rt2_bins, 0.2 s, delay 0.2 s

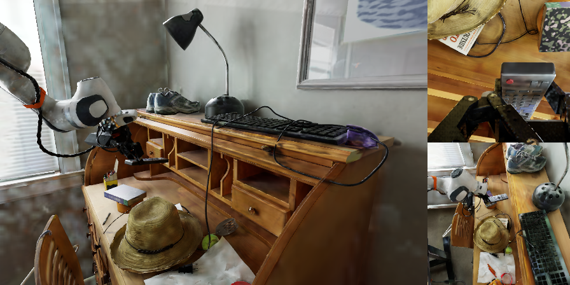R 718 117 252, 43 -2 -90, -5 100 -4, 50. Camera 246 -654 524, 76 61 -22, 63 -78 0

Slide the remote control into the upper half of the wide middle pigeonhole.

0 131 120 130 127 115 103 164
